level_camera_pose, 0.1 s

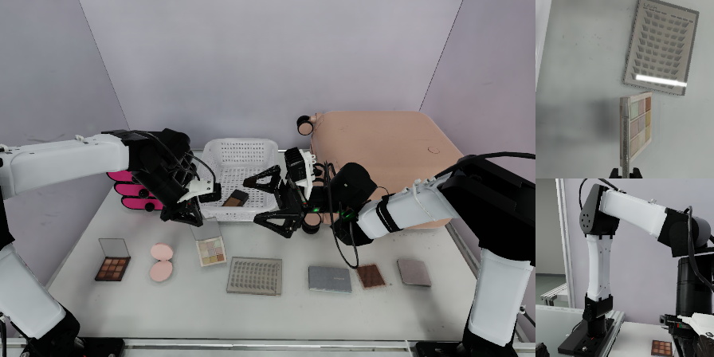R -26 377 362, -94 -25 -23, -24 0 97, 91. L -172 525 431, 46 89 -5, 14 -13 -98, 3. Camera 682, 0 67 75, 100 0 0
R494594341406475477476500597091 L457631358546589495514487402003

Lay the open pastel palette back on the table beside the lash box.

L455637355534592480500478402000
